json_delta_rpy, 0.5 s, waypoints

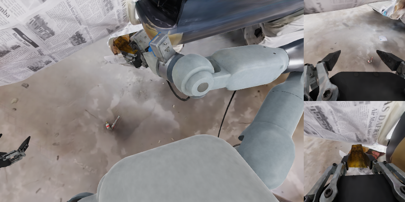R 451 -10 626, 72 42 -55, 49 -87 -1, 45. L 297 457 523, 74 -31 -59, -38 -93 0, 101. Camera 109 8 1191, 23 -7 -97, -30 -95 0

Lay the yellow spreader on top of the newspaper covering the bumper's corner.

{"right": {"position": {"x": 13.4, "y": -6.8, "z": -3.2}, "rotation": {"roll": -1.1, "pitch": 0.8, "yaw": -5.8}, "grip": 0.37}}
